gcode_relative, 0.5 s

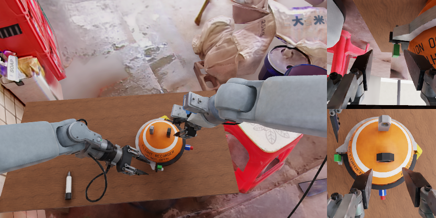R 417 -38 686, 19 40 -90, 97 -23 11, 42. L 319 76 584, -19 -71 -68, 98 -18 -9, 41. Camera 103 31 1381, 50 -4 -87, -8 -100 0

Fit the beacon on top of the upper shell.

T1 G91 G1 X-17.5 Y-29.2 Z7.6 A4.1 B-15.2 C5.4 S43.4
T2 G91 G1 X-23.9 Y45.9 Z6.9 A9.6 B8.7 C10.6 S45.3
